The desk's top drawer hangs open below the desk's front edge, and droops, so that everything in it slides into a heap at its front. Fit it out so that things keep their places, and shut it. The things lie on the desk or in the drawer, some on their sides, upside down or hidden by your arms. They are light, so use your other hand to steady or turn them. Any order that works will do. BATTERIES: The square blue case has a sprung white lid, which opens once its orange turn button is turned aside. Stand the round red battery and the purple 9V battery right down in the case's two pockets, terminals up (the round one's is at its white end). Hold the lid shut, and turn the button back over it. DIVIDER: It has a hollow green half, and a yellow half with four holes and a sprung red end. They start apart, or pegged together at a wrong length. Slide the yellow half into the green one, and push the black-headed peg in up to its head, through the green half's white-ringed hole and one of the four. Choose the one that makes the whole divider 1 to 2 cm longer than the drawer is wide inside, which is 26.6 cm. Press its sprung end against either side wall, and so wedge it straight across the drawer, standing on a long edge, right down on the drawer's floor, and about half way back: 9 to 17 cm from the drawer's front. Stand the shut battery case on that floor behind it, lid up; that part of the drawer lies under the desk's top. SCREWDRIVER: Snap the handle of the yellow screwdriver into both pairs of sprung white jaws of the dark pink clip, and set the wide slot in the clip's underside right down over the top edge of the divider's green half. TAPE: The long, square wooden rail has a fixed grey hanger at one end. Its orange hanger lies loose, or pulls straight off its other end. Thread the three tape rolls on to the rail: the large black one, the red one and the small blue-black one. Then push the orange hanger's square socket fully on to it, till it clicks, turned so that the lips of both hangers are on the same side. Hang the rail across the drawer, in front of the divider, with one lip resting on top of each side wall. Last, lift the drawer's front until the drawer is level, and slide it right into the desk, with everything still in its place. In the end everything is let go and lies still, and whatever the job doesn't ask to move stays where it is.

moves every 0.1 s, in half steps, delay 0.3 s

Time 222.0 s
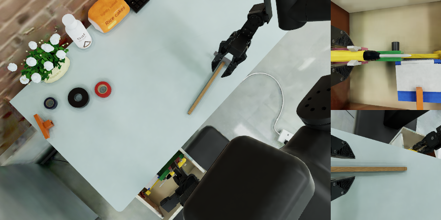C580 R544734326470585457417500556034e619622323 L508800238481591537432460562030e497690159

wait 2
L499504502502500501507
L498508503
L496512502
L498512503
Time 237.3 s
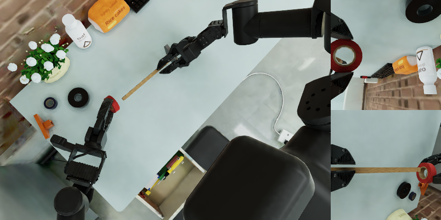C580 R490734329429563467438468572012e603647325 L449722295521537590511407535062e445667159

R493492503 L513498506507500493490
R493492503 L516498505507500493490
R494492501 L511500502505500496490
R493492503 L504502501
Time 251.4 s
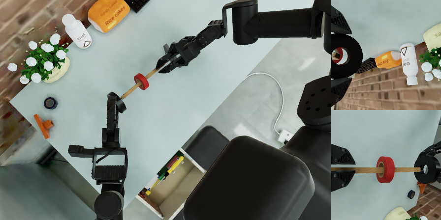C580 R489733329429562468439467572012e603648325 L452720297495531595508406532080e466680153

L499496502
L499496502
hold
hold
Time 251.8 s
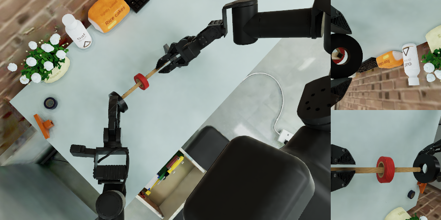C580 R489733329429562468439467572012e603648325 L453720297495531595507405531080e467681154

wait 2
L511504517
L523510530
L534514539
L536518540
L535518538
L530516531
L523514527
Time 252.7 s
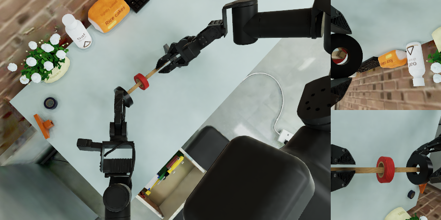C580 R489733329429562468439467572012e603648325 L458722303495530595507405531080e469684158

L512508518
L510508514
L508508513
L511506512
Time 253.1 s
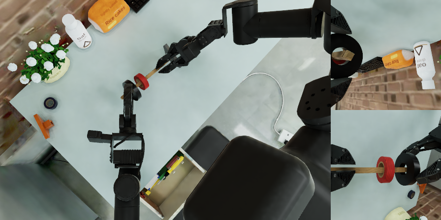C580 R489733329429562468439467572012e603648325 L464724309496530595506405531080e473687164

L507506512
L507506512
L508506510e514506512
L508506510
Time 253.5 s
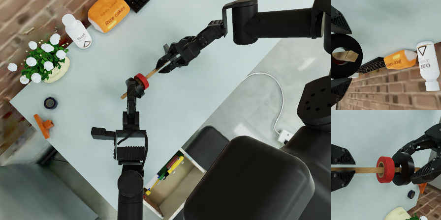C580 R489733329429562468439467572012e603648325 L466726311496530595506405531080e475688167

L504506508
L501506503500500500516
L500504500500500500516
L500502500499500502514
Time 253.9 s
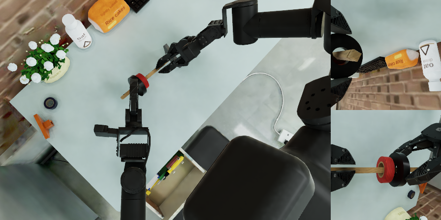C580 R489733329429562468439467572012e603648325 L468726314495530595507405530080e476689169

L500500500499500502507
hold
hold
hold
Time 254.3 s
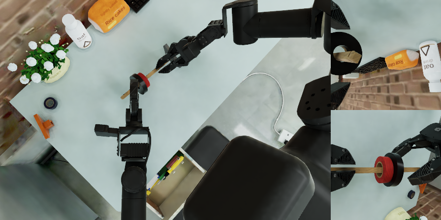C580 R489733329429562468439467572012e603648325 L468727314495530595507405531094e477689169

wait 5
L479494477494500506500
L459488456488502511500
L447482446487502516500
L466486464491500511500
L462496475488500514500
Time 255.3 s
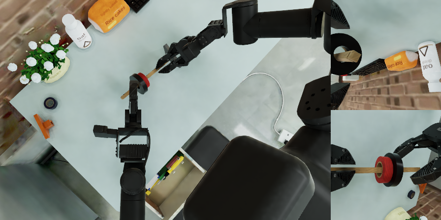C580 R489733329429562468439467572012e603648325 L466726311495533594510406534095e475688167

L446502476483502518500
L433500478482502520500
L430500490484500521500
L429508499481502521500e473492518
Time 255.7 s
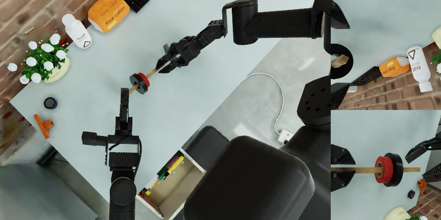C580 R489733329429562468439467572012e603648325 L458725303492542590519412543095e469684161

L435510500483502518500
L430508502485500519465
L429514499481500521465
L433512499482500520471
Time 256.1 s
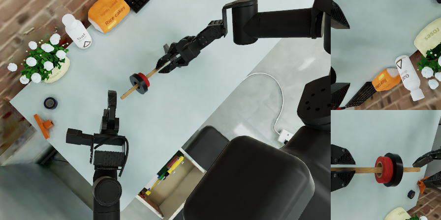C580 R489733329429562468439467572012e603648325 L444727301486552584532422554095e462681163

L437512501482502520488
L431516500478502522500
L434510502482502520500
L434506502482502520500
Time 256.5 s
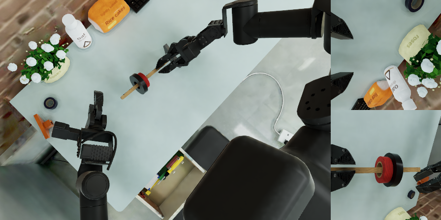C580 R489733329429562468439467572012e603648325 L431730301479560577542434563062e457679168

L431510500481502521500
L436506503483500518500
L437508501482500520500
L431508503481502521500
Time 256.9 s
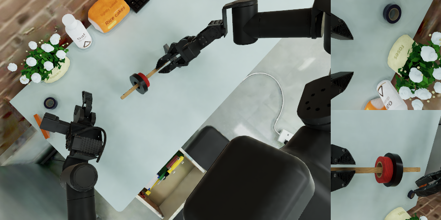C580 R489733329429562468439467572012e603648325 L418733300470567569551451570061e451676174

L437506501483502518500
L435508500482502520500
L435512500480502520500
L440512501482500517500
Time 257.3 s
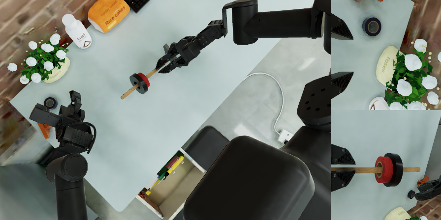C580 R489733329429562468439467572012e603648325 L405735300461570560558468575061e447673181

L465504503492500509500e500496526
L474508500493500507500e504500519
L472512499492500509500
L471512500492500509500
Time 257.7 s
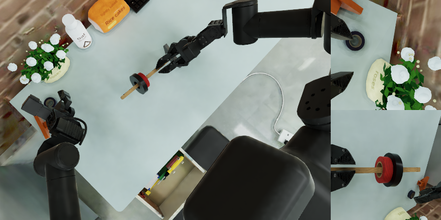C580 R489733329429562468439467572012e603648325 L393737300453571552561484577061e444669188

L477508502494502506500
L483508501495502504500
L483506501495500504500
L487506501495500504500
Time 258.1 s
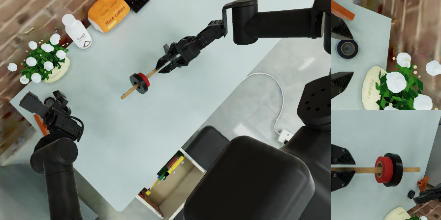C580 R489733329429562468439467572012e603648325 L387739300449571548562492578061e445669192

L487504501495500504500
L486506500495502504500
L487504501
L493502500
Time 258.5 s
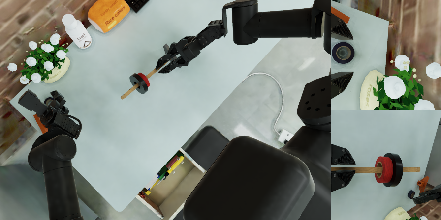C580 R489733329429562468439467572012e603648325 L384740300446571545562497578061e444668195

hold
hold
hold
hold
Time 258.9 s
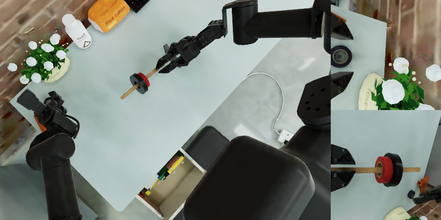C580 R489733329429562468439467572012e603648325 L382741299445571545563499578061e444667196

hold
L502512501
L502520501
L503524499
L502516497
L502514497499502502500
L501516498
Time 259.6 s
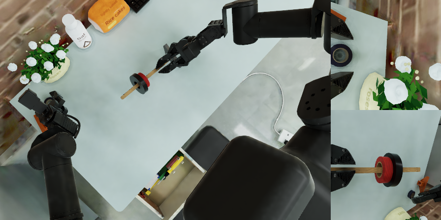C580 R489733329429562468439467572012e603648325 L382743300446571545563499578061e445668197

L504520498
L504520498
L501518498
L501512498498500499460
